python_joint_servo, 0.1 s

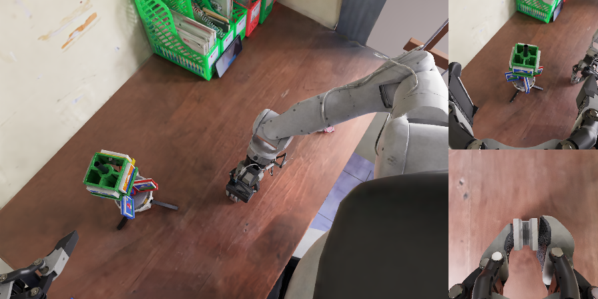R joints -99 -26 67 -106 -66 -38 9, 263 -207 22, 19 68 -71, 96 -27 0, 26. L joints 16 -55 -55 -95 0 -24 -66, 483 31 503, 25 -88 -41, -96 -29 3, 113. Camera 229 -14 903, 12 -34 -93, -94 -34 0
right.servo_j([-1.725, -0.446, 1.164, -1.859, -1.155, -0.668, 0.160])
right.gripper.move(0.026)
left.servo_j([0.287, -0.953, -0.953, -1.651, -0.003, -0.421, -1.153])
left.gripper.move(0.113)

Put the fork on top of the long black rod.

right.servo_j([-1.725, -0.446, 1.165, -1.860, -1.156, -0.670, 0.163])
right.gripper.move(0.000)
